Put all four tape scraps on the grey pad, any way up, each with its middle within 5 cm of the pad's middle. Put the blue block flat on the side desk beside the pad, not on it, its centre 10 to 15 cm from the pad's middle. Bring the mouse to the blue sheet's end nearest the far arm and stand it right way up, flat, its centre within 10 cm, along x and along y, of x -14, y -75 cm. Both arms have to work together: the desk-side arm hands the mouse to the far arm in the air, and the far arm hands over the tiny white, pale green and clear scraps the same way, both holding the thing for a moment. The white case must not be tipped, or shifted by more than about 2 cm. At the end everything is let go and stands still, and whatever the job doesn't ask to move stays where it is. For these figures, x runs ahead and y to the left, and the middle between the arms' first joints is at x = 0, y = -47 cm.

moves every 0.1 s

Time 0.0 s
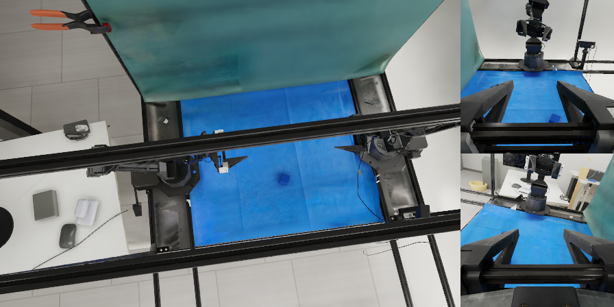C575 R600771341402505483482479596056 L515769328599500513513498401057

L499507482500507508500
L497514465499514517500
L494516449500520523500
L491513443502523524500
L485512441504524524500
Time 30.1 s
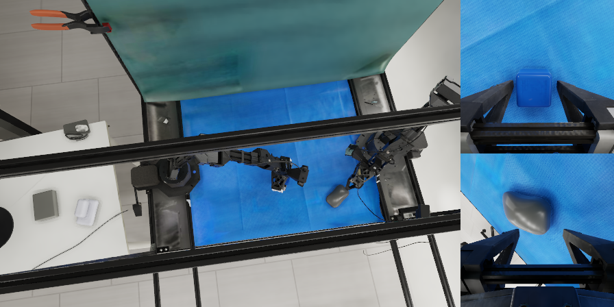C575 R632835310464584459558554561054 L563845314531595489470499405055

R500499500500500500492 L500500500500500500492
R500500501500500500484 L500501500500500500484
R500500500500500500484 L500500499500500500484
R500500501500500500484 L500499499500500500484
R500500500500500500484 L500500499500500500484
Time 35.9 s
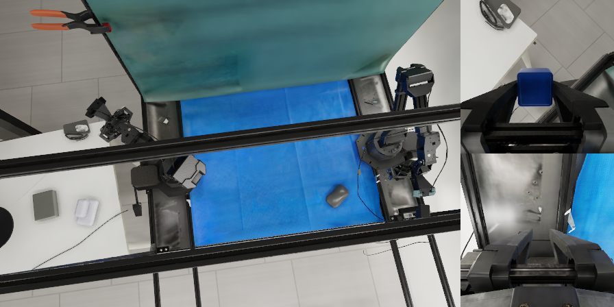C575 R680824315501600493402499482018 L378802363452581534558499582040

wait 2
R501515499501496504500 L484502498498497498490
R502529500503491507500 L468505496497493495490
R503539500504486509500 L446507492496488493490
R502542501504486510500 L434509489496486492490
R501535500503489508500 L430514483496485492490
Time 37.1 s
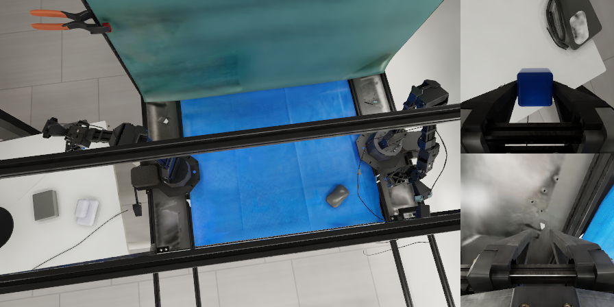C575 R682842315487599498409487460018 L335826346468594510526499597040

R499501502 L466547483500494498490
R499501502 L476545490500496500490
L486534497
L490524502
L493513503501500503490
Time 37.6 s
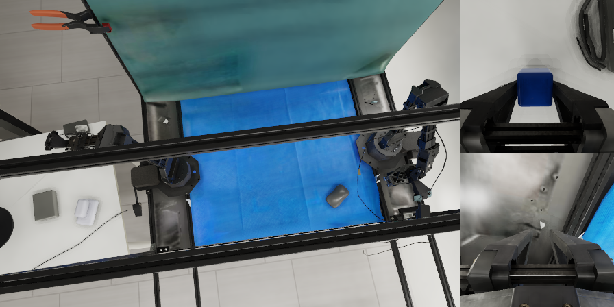C575 R681842315487599498409487460018 L328847342470595507521499598040

L496510502
L497502502
L498497501
L500497501
L500496501
L500496501
L500496501
L500497501
L500496501
L500497501
L501498501
L500497500
L500497501
L501498501
L500498501
L500498501
L499498501
L499498501
L499498500
L499498500
L499498500
L499498500
L499498501
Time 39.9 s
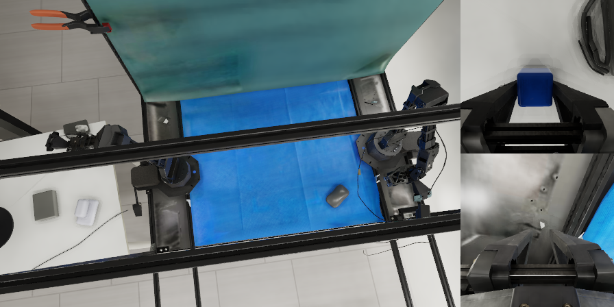C575 R681842315487599498409487460018 L327849342469595508520499598040

hold
hold
hold
L500500500500500500517
L500500501500500500517
L500500500500500500512
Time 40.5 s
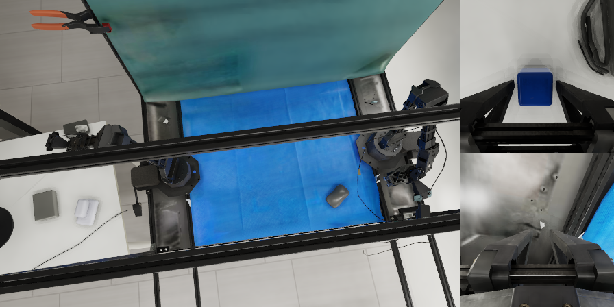C575 R681842315487599498409487460018 L327848342469595508520499598055

hold
hold
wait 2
R497505499 L502482500
R495511498501499499500 L504464499
R495512498 L516445505500502501500
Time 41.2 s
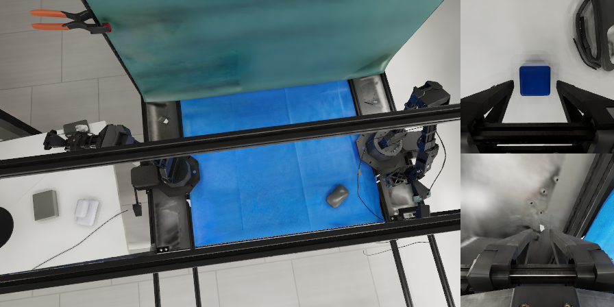C575 R681844315488599498409488460018 L329840342469595508521499598056

R496510500 L527437510500504501500
R499507500 L543443525500510502500
R499507500 L555456537500513501500
R498505501 L563467543500517501500
R498502501 L566474543500518501500
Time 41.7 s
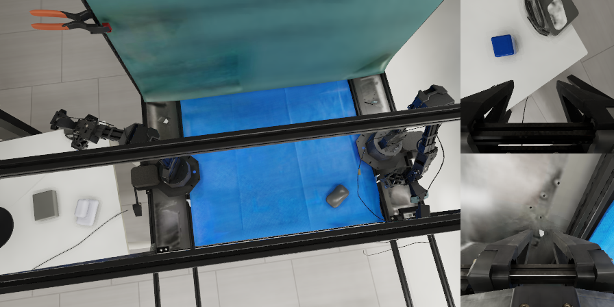C575 R681847314488599498410488459018 L349816355467593514538499593056

R498501501 L568478539501519501500
R498502502 L570482537501520501500
R498501501 L574485532501522500500
R498501501 L576488529500523500500
L578492526500525500500
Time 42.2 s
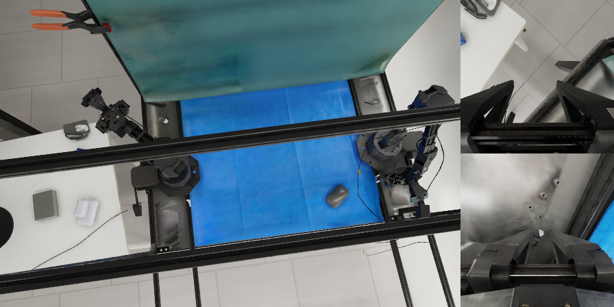C575 R680847314488599498409488459018 L381805371470591528566499575056

R499501501 L579494523500527500500
L576508521498528499500
L574524520496528497500
L562548516494524496500
L550565512493520496500
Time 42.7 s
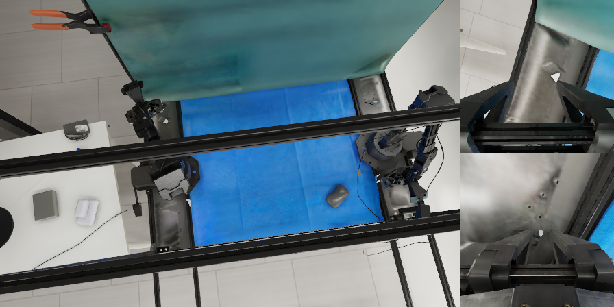C575 R680847315488599498409488459018 L413812380484591538591499542056

L536569507492515497500
L529566505493512497500
L522553503494509498500
L516541502494506498500
L509526499495503499500
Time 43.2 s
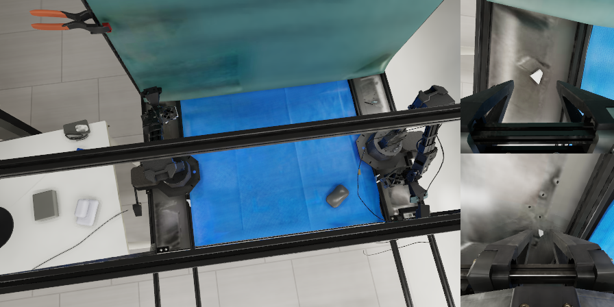C575 R680847315488599498409488459018 L423832384491593535596499527056

L505517497496501499500
L502511497497500499500
L502510497496500499500
L502511496496500498500
L502511495496500498500
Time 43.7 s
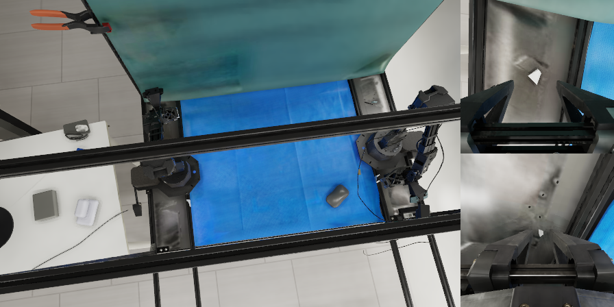C575 R680847315488599498409488459018 L424834383492594533596499527056

L501506497
L501504498
L500502499
hold
hold
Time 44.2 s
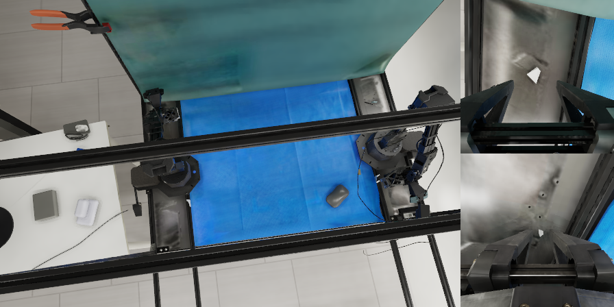C575 R680847315488599498409488459018 L424835383493595532596499527056

hold
hold
R500501500 L499514500500500500495
R500502500 L499526501500500500495
R500502500 L498532501500499500492
L498532501500499500494
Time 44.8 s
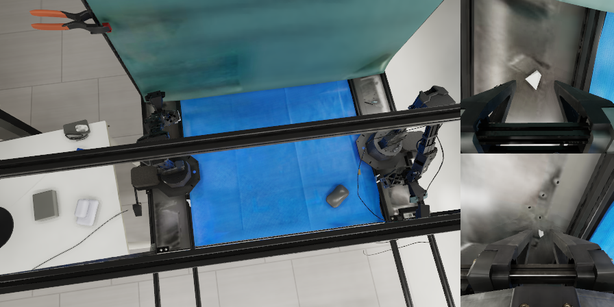C575 R680847315488599498409488459018 L424844383493595531596499527048

L498523501
L499517500
L498508500
L499503499
L499502498
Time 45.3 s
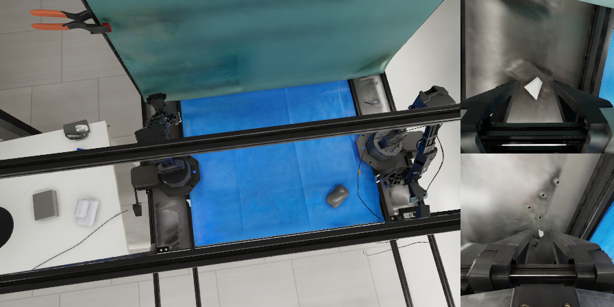C575 R680847315488599498409488459018 L423849384492594532596499526046

L499502497
L499503497
L499503496
L500502497
L500502497
L499502497499499500495
L500502497499499500495
L500502497499499500490
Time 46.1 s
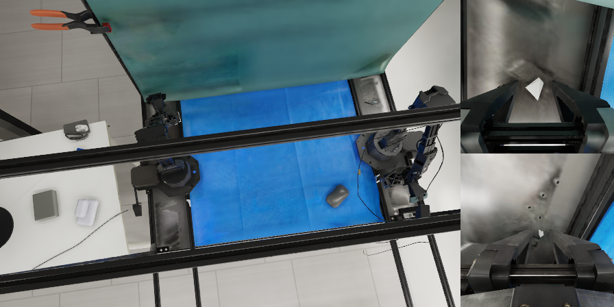C575 R680847315488599498409488459018 L423849384492594532596499526041

L500502497500499500490
L501502497499499499490
L502502497499499499490
L502502497499499499490
L502502497499500500490
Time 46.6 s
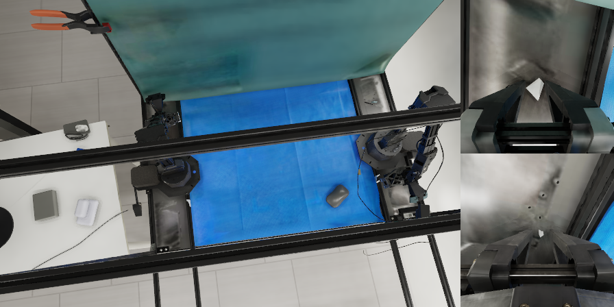C575 R680847315488599498409488459018 L422849384491594533596499528023

L502502497499500500490
L502502497499500499490
L502502498499500499490
L502502497499500500495
L502502498499500500495
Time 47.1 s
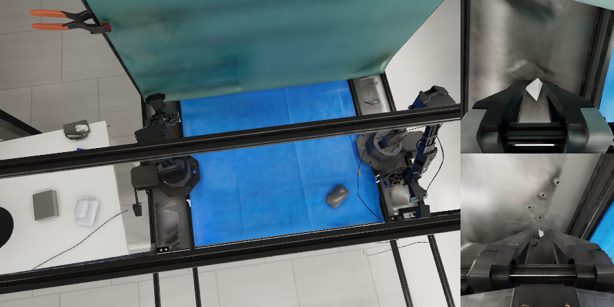C575 R680847315488599498409488459018 L422849384491594533596499528020

R499498501 L502485498499501500495
R498496502 L502468498499501500505
R498496502 L496444499501498500500
R499498501 L488428504504496501500
L476422503506491502500
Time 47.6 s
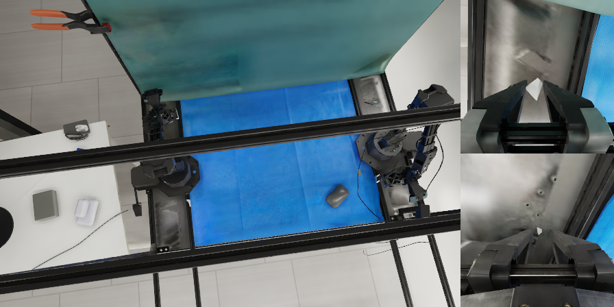C575 R680847315488599498409488460018 L422832381492595530595499530020

L466422499507486503500
L455428494507482504500
L448432491508479504500
L435456494506476503500
L426478498503473502500
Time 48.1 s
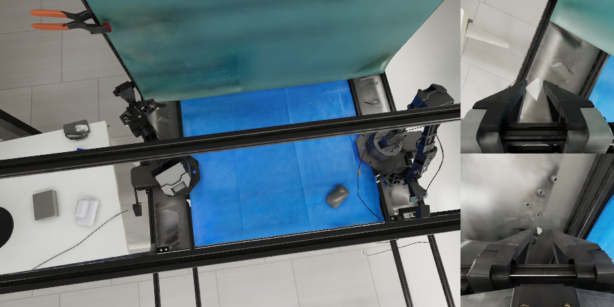C575 R680846315488599498409488459018 L402808377480593532583498556020

L422498506500476501500
L421507515500478500500
L421512518500481500500
L420514518500482501500
L419516514500483501500
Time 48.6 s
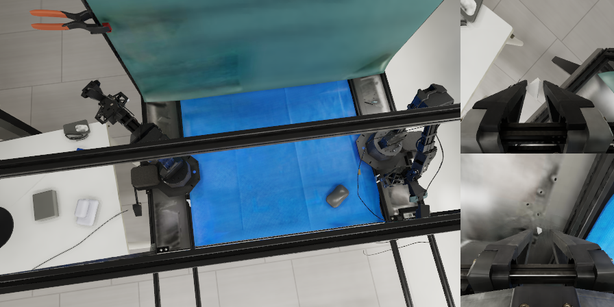C575 R680846315488599498409488459018 L370817382476595521561498579020

L419516511500484501500
L419518504500485502500
L419519500501486502500
L421521492502489503500
L423522487502492504500
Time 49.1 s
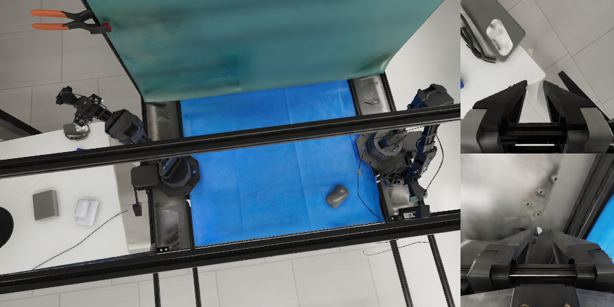C575 R680846315488599498409488459018 L339832382476596514545499589020

L432525485502496504500
L441527486502499505500
L460524491503500505500
L475520497502500505500
L484509502502500505500
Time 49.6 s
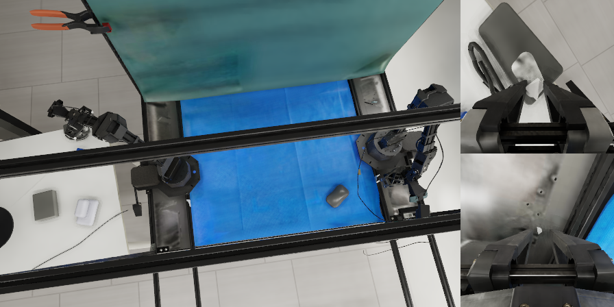C575 R680846315488599498409488459018 L324849376475596514544499590020

L487501503502500505500
L489495503502500504500
L491494502502499503500
L493495500
L493494500
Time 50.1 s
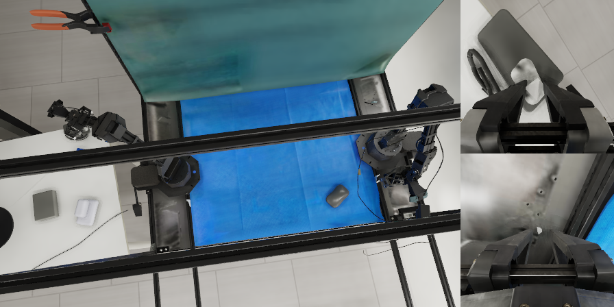C575 R680846315488599498409488459018 L322850377473595515544499590020

L494495500
L494495499
L494494499
L494494500
R500500500500500500495 L494494499
R500499500500500500495 L493494500
R500500500500500500492 L494494499
R500500500500500500493 L494494499
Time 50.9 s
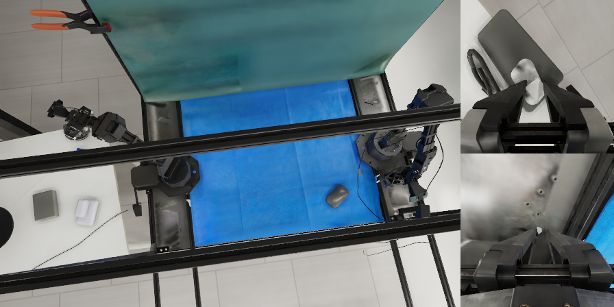C575 R680846315488599498409488459008 L322850377473595515544499590020

R500500500500500500495 L494494499
R500500501500500500495 L494494499
L494494499
L494495499
L494494499
L494494499
R500500500500500500505 L494494499
L494494499
L493494500
L494494499
L494494499
L494495499
L494494499
L494494499
L494495499
L494494499
L493494500
L494495500
L493493500
L494494499
L495495500
L494494499
L493494500
L494494499
L494494499500500502516
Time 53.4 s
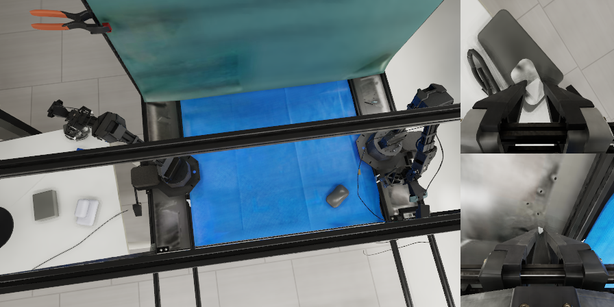C575 R680846315488599498409488459003 L322850377473595515544498590022

L494495499500500502516
L494494499500499502511
L493495496
L493494495
L492495494
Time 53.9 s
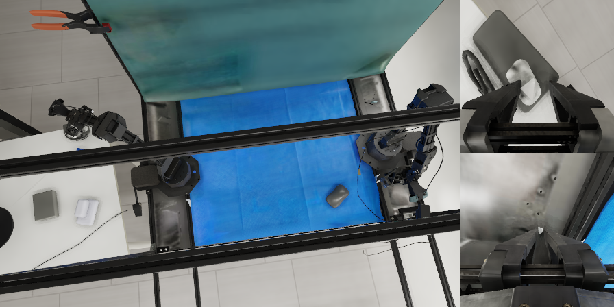C575 R680846315488599498409488459003 L323850378473595515545499589035

L492494495
R500482500 L494476493
R501464499 L496455494
R496443491496507498500 L511434494501500503500
R491431483493514497500 L523415497503502506500
R479436476488523495500 L544420501504505507500
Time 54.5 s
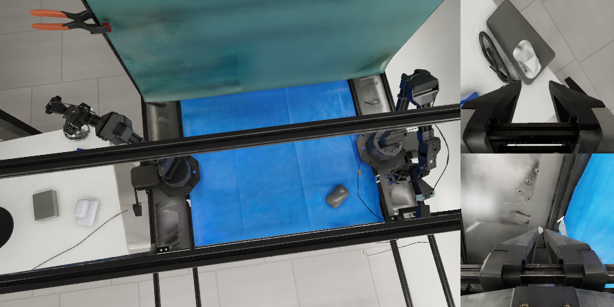C575 R677828313489599495406488469003 L330835375475596514545499589035

R471445472485528494500 L561433505503508506500
R463455471483531495500 L571447508503511506500
R459461471483531496500 L576453507503513506500
R454464474482530497500 L577459502503513505500
R450466476481530498500 L577463499503514505500
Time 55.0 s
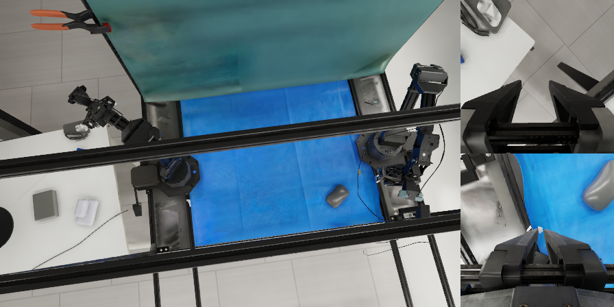C575 R660811304490597477402494517003 L363817377475594521560498580035

R443467481480531501500 L578468497504515505500
R439467484480530503500 L579471496504517505500
R432466491481530506500 L579472497504520504500
R427464496481530508500 L579473500504523504500
R424464507483529511500 L578477513504527503500
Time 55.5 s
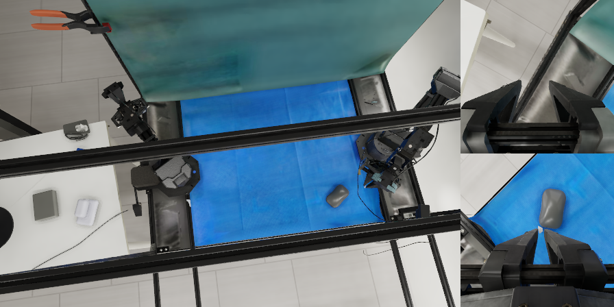C575 R632799302469587461420499560003 L399806377478592533581498559035

R423465515484529513500 L576479525504531503500
R425467526486528514500 L578484527504533502500
R426466533488527515500 L579487523504534502500
R429467541489527516500 L580487514504534501500
R432469546491526516500 L581488508504534501500
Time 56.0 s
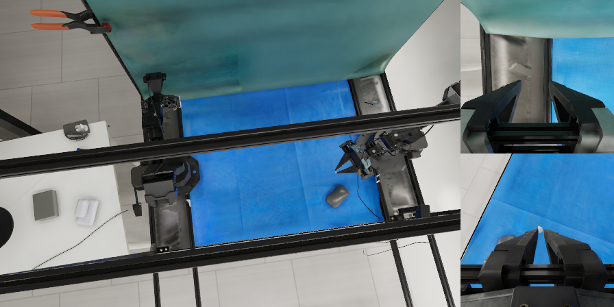C575 R602789316438571467453500588003 L435801386497590543600498510035

R435471550493525516500 L582489498504534500500
R436471552494524516500 L583488492505535500500
R432473547495520515500 L580486483506534499500
R429476542497517513500 L578484477506534498500
R432486523498510509500 L577479474509533496500
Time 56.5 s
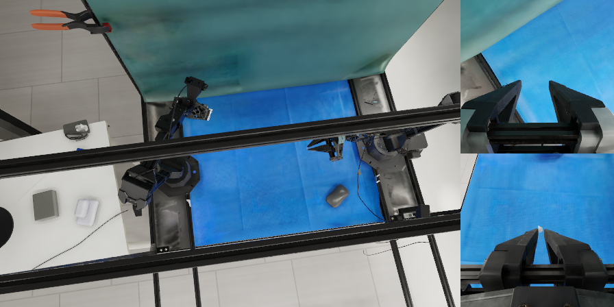C575 R574783336419558486482499598003 L471798379522588543590498456035

R437493507498505506500 L577475473510532494500
R451496497499502505500 L577471472511531492500
R462497496499501504500 L577467472512530490500
R477493496499500504500 L576467468512528487500
R487489498499500504500 L575468465511527486500
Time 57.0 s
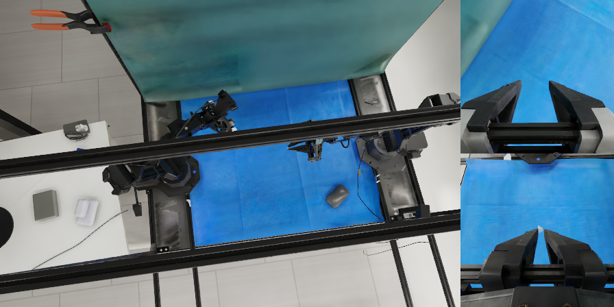C575 R559786336418557488485500599003 L501790366548579538563499422035

R493486499499500504500 L574471460510526485500
R494486500499500504500 L573474456509524484500
R494486500499500504500 L572479451508523483500
R494486500499500504500 L570483449506522483500
R496489501500501503500 L564488455505518485500
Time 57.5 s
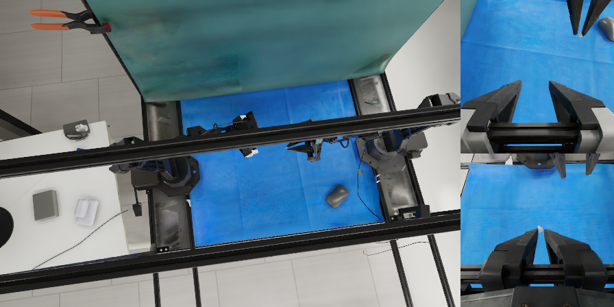C575 R558784336417555487485500599003 L534786344575563520526499404035

R498494501 L559491462504514486500
R499496500 L546491472503510488500
R500497499 L535490480502507490500
R500498499 L522487491501503493500
L513486497501501495500
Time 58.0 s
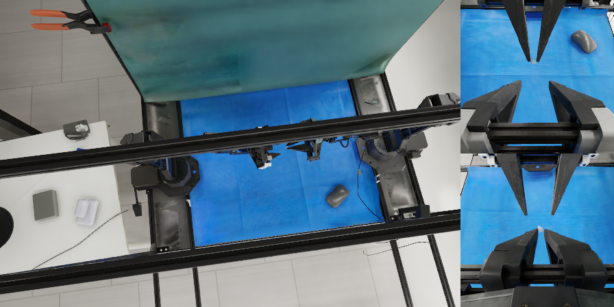C575 R557783336417554488485499599003 L549788334583555512514500401035

L508484500501500495500
L506485500501501495500
L506485499501501495500
L505485500501500496500
L504488500500500497500
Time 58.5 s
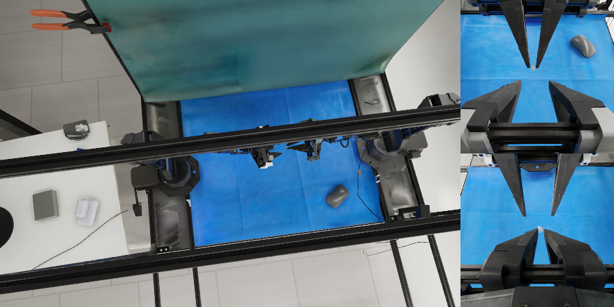C575 R557783336417554488485499599003 L550785334584553512514500401035

L502492499
L501495499
L500497501
L500497501
L499498501
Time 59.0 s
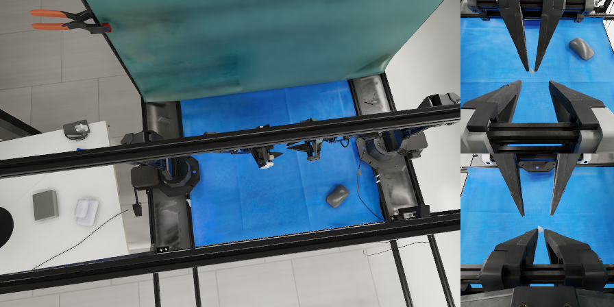C575 R557783336416554488485499599003 L551784333585552511514499401035

hold
hold
hold
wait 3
L508505503500500500495
L516510506500500500495
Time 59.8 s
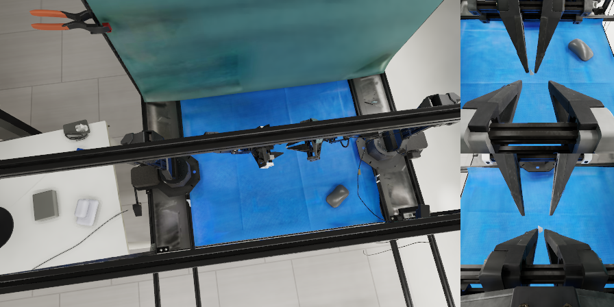C575 R557783336417554488485499599003 L552784333585551511513500401033

L518512506500499500495
L516510508
L510505506
L505503504
L502502504
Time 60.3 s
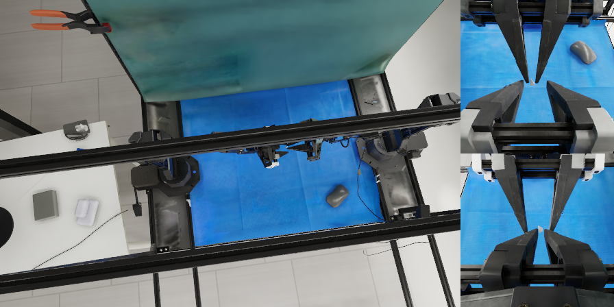C575 R557783336417554488485499599003 L556787334585551511513500401029

L502501504
L501502504
L501502504
L501502502
hold
hold
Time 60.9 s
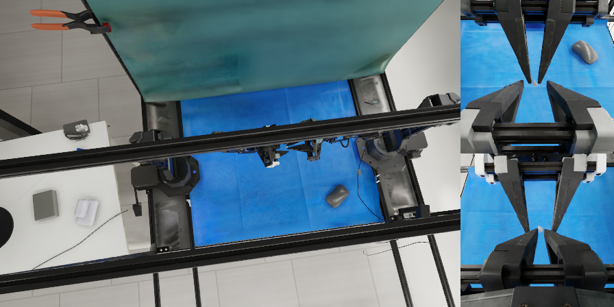C575 R557783336417554488485499599003 L557787335585552512514500401029

hold
hold
hold
L500499500500500500495
L499501500500500501495
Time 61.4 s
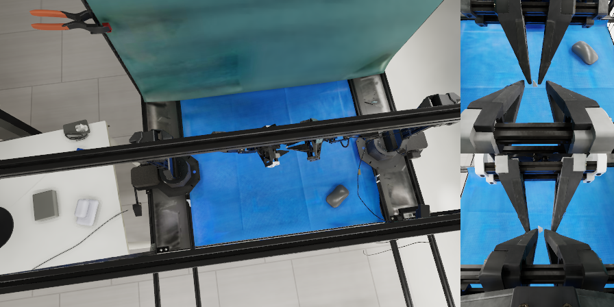C575 R557783336417554488485499599003 L557787335585551512514500401026

L500501500500500501492
L500500500500500500492
L500500500500500500492
L500500500500500500492
L499500500500500500493
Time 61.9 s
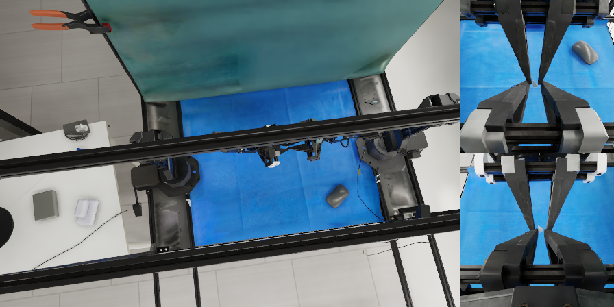C575 R557783336417554488485499599003 L557787335585552512514500401014

L499500500500500500494
L500500500500501500495
L500500500500500500495
hold
hold
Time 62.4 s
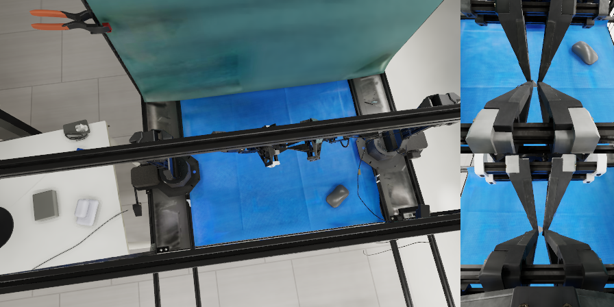C575 R557783336416554488485499599003 L557787335585552512514499401004

hold
hold
L500500500500501500506
hold
hold
hold
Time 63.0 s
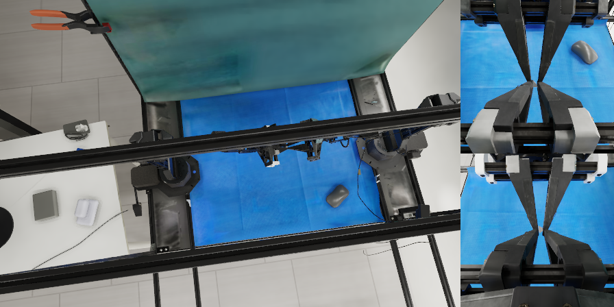C575 R557783336416554488485499599003 L557787335585552511513500401004

hold
R500500500500500500540
R500500501500500500540
R500500500500500500540
R500500500500500501521
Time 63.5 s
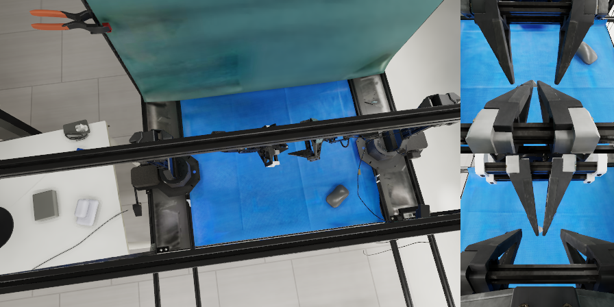C575 R557783336416553488485500599051 L557787335585552511513499401004

R500501500500500500508
hold
hold
R501502500
R515491502 L483490498
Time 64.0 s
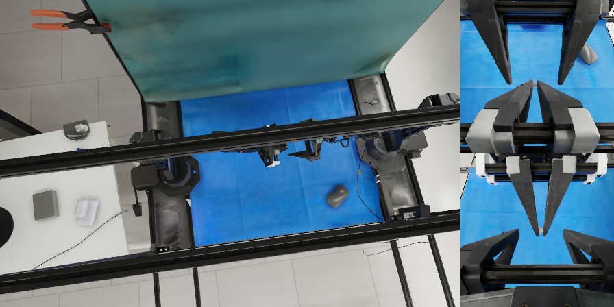C575 R558782336416553488485500599055 L556787335585552511513500401004

R531480504 L467480495
R549485518500503498500 L444485506499495503500
R560497530501506495500 L431499518499491506500
R554510551501513490500 L427511537498485511500
R545520566501519486500 L430517547497481514500
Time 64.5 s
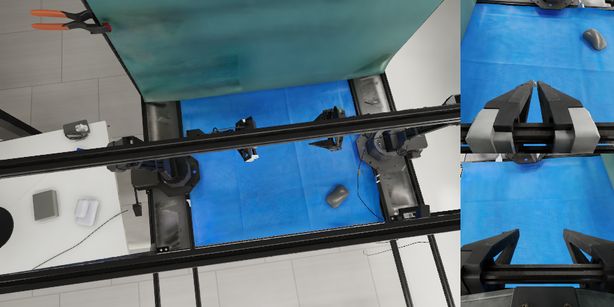C575 R578776348418557496495500600055 L532782343580557520525500403004

R540527574499523483500 L432520552495477516500
R539528575498525483500 L433521552493475516500
R541528573497526483500 L432522550491473516500
R543529570496526483500 L431522548490471515500
R548529567494527483500 L429522543489470514500
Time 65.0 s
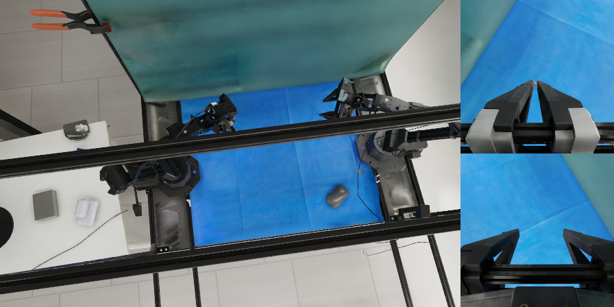C575 R595784381436574523533500594055 L502788366553574541562499421004

R552529563493527484500 L427522540488469513500
R558530557492528486500 L424522536487468511500
R562530553491529488500 L423520533487467509500
R567531545491529490500 L423518530489466506500
R572531539492530492500 L423517527491466504500
